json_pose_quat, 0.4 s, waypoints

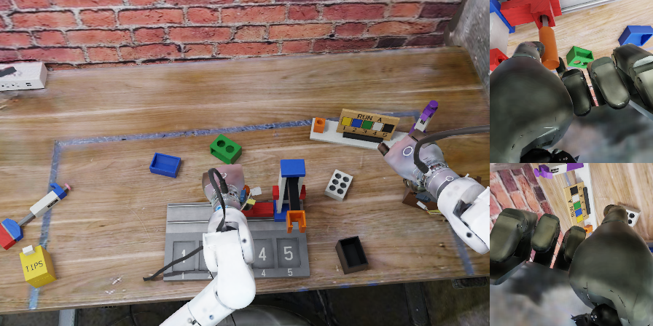R 489 -336 270, 33 -25 -91, -91 -34 -24, 48, tips -4 -132 248, -2 -190 249, 12 -136 156, 36 -137 149, 50 -146 133. L 523 -11 136, 14 -22 -97, 91 42 4, 20, tips -38 156 226, -39 187 225, -16 150 130, 6 152 125, 21 164 111. Camera 27 31 1134, 50 -4 -87, -8 -100 0
{"right": {"position": [0.489, -0.336, 0.270], "rotation": [0.003, 0.791, -0.574, 0.213], "gripper": 0.048, "thumb": [-0.004, -0.132, 0.248], "index": [-0.002, -0.190, 0.249], "middle": [0.012, -0.136, 0.156], "ring": [0.036, -0.137, 0.149], "little": [0.050, -0.146, 0.133]}, "left": {"position": [0.523, -0.011, 0.136], "rotation": [0.120, 0.536, 0.834, -0.052], "gripper": 0.020, "thumb": [-0.038, 0.156, 0.226], "index": [-0.039, 0.187, 0.225], "middle": [-0.016, 0.150, 0.130], "ring": [0.006, 0.152, 0.125], "little": [0.021, 0.164, 0.111]}}

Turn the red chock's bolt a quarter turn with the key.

{"right": {"position": [0.489, -0.335, 0.270], "rotation": [0.003, 0.791, -0.573, 0.213], "gripper": 0.050, "index": [-0.002, -0.189, 0.249]}, "left": {"position": [0.523, -0.014, 0.136], "rotation": [0.117, 0.509, 0.851, -0.050], "gripper": 0.004, "thumb": [-0.039, 0.156, 0.227]}}
